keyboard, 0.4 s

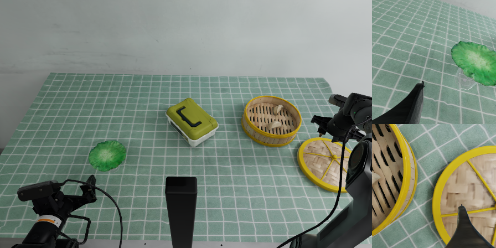R 474 621 485, 17 94 30, 85 2 -53, 34. L -306 609 304, -2 39 92, 97 -22 11, 100. Camera 739, 0 76 65, 100 -1 0

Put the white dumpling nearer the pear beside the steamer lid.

R> a52 r3 w98 i2 e2 j1 z7
